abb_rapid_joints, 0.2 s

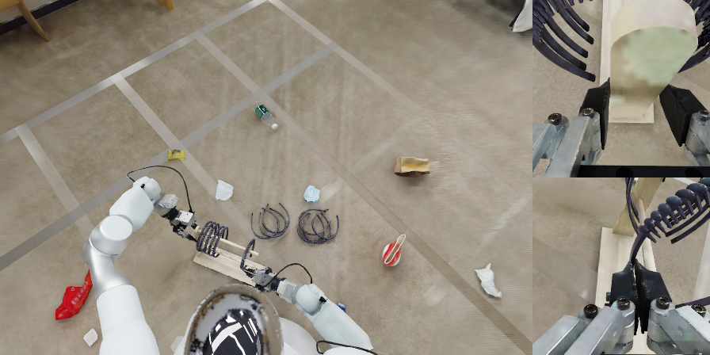R joints -64 54 -13 95 0 5 -20, 330 39 171, 40 81 -43, 92 -34 20, 2. L joints -14 -60 101 -35 -62 -34 74, 456 232 164, -33 -56 -76, -93 33 16, 38. Camera 57 -30 1510, 45 0 -89, 3 -100 2
T_ROB_R: MoveAbsJ [-64.1,54.5,-13.0,95.3,-0.2,4.9,-20.2], vmax, fine, tool0;
T_ROB_R: g_MoveTo 2.4;
T_ROB_L: MoveAbsJ [-13.7,-59.8,101.1,-35.2,-61.8,-33.9,74.0], vmax, fine, tool0;
T_ROB_L: g_MoveTo 37.7;

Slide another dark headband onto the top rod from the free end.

T_ROB_R: MoveAbsJ [-61.9,58.2,-14.7,93.5,-2.7,3.0,-19.4], vmax, fine, tool0;
T_ROB_R: g_MoveTo 0.0;
T_ROB_L: g_MoveTo 0.0;
